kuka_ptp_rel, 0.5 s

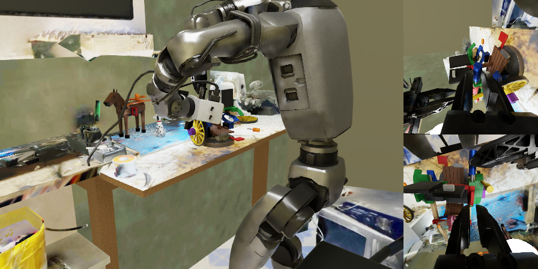R joints -124 -11 106 32 37 -17 72, 247 78 158, -11 1 -99, 23 97 -1, 9. L joints -42 84 -65 1 65 -46 52, 186 99 110, 6 -96 -26, 2 26 -97, 12. Camera -363 749 302, 64 -71 -29, -74 -67 0

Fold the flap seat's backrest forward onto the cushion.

R: GRIP(9.0)
L: PTP_REL {A1 -1.46, A2 -1.53, A3 0.16, A4 1.83, A5 -0.33, A6 -1.46, A7 -0.73}
L: GRIP(0.0)
